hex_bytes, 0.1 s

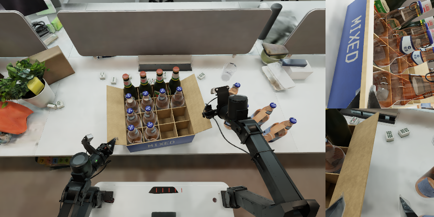R 231 672 396, -21 62 76, 96 0 27, 62. L -224 742 242, 40 37 84, 56 -82 9, 4. Camera 896, 0 87 48, 100 0 0

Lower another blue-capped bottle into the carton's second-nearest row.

7C88877A37C47FB8254A7800800800800800800FFF
